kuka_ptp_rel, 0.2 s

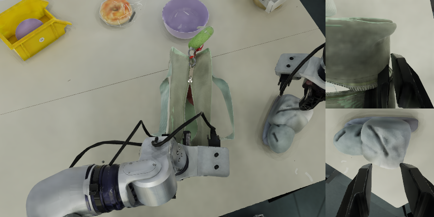R joints -121 -75 129 21 50 43 68, 286 -313 129, -1 0 -100, 72 -69 -1, 33. L joints -92 34 -62 -28 -35 80 -52, 223 -29 106, 0 -34 -94, -94 32 -11, 5. Camera 99 62 695, 41 -12 -90, -29 -96 0

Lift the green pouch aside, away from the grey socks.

R: PTP_REL {A1 -1.68, A2 -3.13, A3 -1.27, A4 -2.05, A5 1.23, A6 -0.69, A7 -0.78}
R: GRIP(32.6)
L: PTP_REL {A1 4.47, A2 3.17, A3 2.35, A4 -8.25, A5 1.23, A6 3.69, A7 5.73}
L: GRIP(0.0)
